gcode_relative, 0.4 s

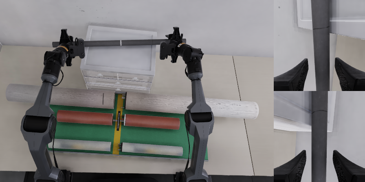R 626 -191 251, 72 31 -62, 63 6 77, 49. L 585 266 251, 76 -4 -64, -65 -5 -76, 50. Camera -15 0 1124, 39 -5 -92, 2 -100 6

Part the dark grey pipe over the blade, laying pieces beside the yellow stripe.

T1 G91 G1 X-0.3 Y0.0 Z-0.1 A0.2 B0.0 C-0.1 S0.0
T2 G91 G1 X0.2 Y0.0 Z-0.4 A0.1 B0.1 C-0.3 S0.0
